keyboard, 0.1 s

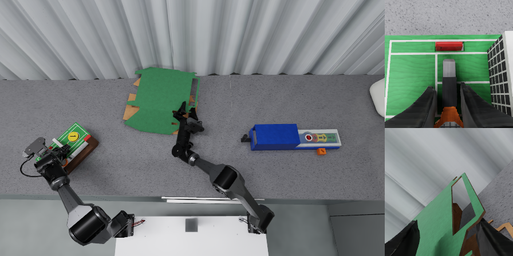R -15 960 505, 12 -1 99, 71 70 -8, 53. L -576 942 258, -44 83 34, 63 1 78, 23. Camera 1056, 0 92 38, 100 0 0

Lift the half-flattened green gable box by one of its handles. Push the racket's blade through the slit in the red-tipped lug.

R> r1 x16 L> x4
